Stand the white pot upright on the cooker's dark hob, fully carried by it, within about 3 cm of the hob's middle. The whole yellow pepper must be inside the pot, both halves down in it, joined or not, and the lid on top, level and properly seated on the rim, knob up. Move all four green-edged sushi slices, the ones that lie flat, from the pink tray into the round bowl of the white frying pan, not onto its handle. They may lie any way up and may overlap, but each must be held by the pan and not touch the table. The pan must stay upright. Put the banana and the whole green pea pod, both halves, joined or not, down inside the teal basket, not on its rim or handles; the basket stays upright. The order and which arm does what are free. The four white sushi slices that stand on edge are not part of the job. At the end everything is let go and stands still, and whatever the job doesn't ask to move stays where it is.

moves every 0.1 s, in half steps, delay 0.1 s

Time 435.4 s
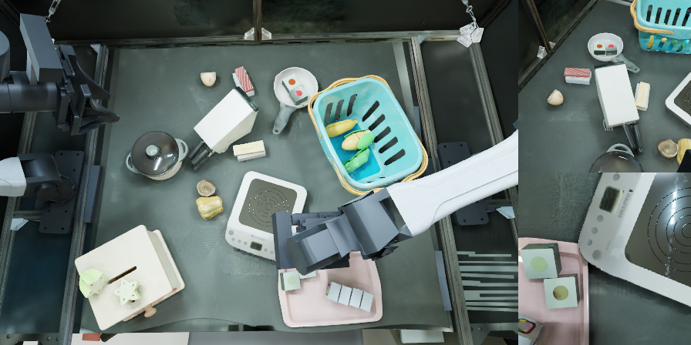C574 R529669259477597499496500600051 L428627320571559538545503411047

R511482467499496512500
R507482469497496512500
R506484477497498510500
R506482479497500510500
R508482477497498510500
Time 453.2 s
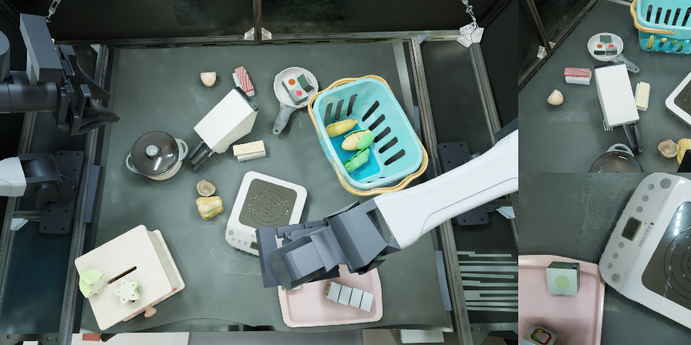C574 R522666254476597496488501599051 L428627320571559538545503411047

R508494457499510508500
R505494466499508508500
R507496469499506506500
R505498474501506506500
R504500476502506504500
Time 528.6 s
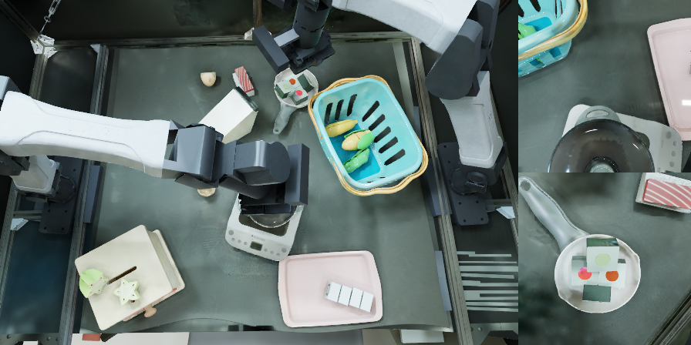C574 R526658364494600504450493586046 L501656285559580497491503400050

L419412506
L417424508
L423444506
L433462505
L449476505
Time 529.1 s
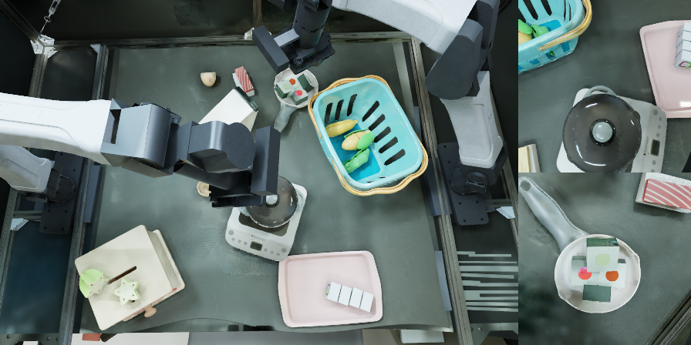C574 R526658364494600504450493586046 L490643286561579497492503400050

L455478503
L459476504
L459472504
L462468502
L466468502
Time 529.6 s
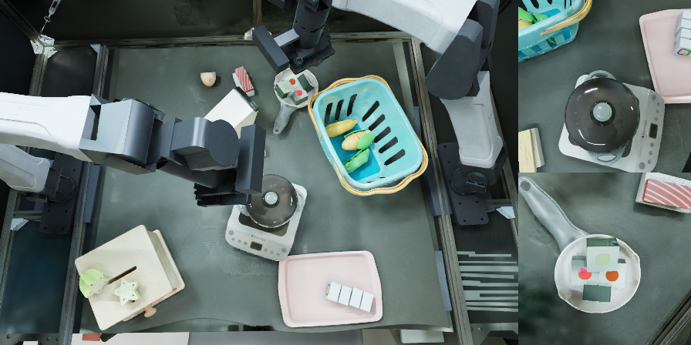C574 R526658364494600504450493586046 L485641287560580497491503400050

L466472502
L466476502
L468478503
L472480501
L478480502
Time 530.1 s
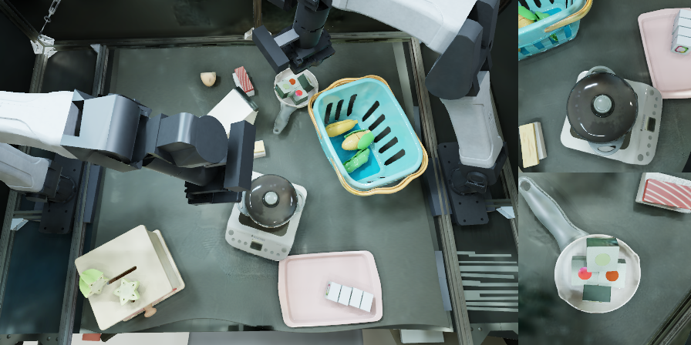C574 R526658364494600504450493586046 L482639287560580497491503400050

L480482502
L482482500
L482482500
L482482500
L486484501
L490490501
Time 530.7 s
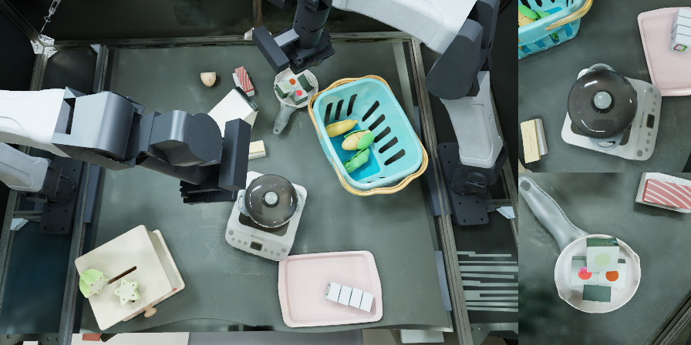C574 R526658364494600504450493586046 L480638287560580497492503400050

L496498500
hold
hold
hold
hold
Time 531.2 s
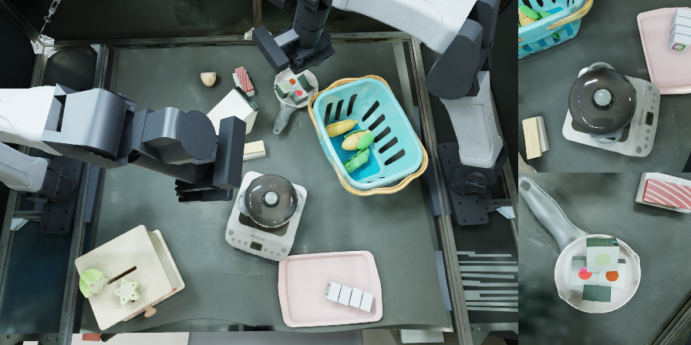C574 R526658364494600504450493586046 L479637287560580497492503400050

hold
hold
hold
hold
hold
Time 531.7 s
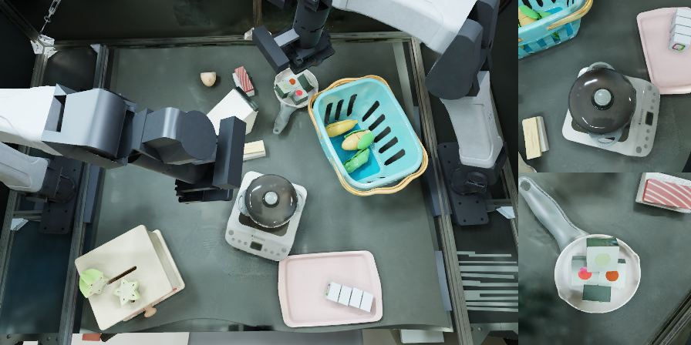C574 R526658364494600504450493586046 L479637287560580497492503400050

hold
hold
hold
hold
hold
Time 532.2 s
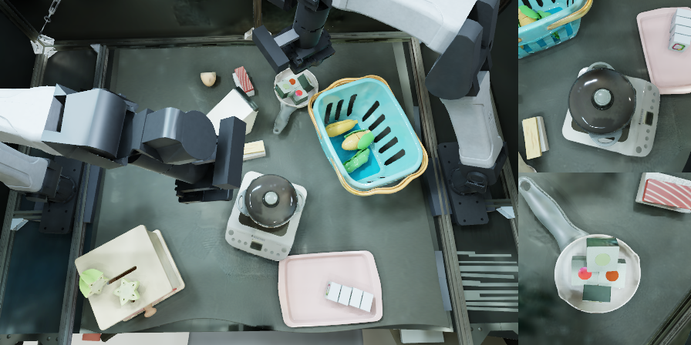C574 R526658364494600504450493586046 L479637287560580497491503400050

done
